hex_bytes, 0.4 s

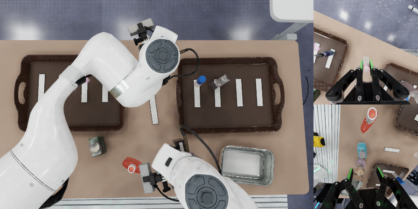R 93 711 -105, -4 100 0, -26 0 97, 84. L -5 764 224, -11 96 25, 92 0 40, 26. Camera 854, 3 99 10, 100 -3 0

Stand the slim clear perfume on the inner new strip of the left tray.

A548FD7607EC8877FE0E08F05DA6DB83D803761FEA
